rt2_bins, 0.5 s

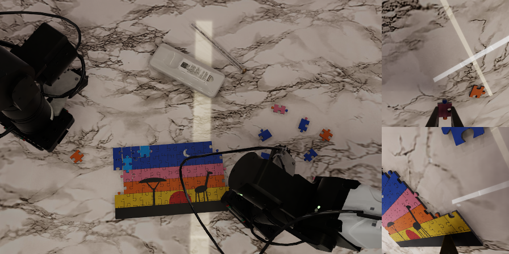R 154 -83 17, 20 44 -87, -54 -70 -47, 0. L 252 218 38, -4 -5 -100, -51 -86 6, 13. Camera -2 -4 859, 32 -1 -95, 2 -100 2

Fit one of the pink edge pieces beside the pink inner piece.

0 128 128 128 128 129 128 255 111 82 128 128 128 173 225
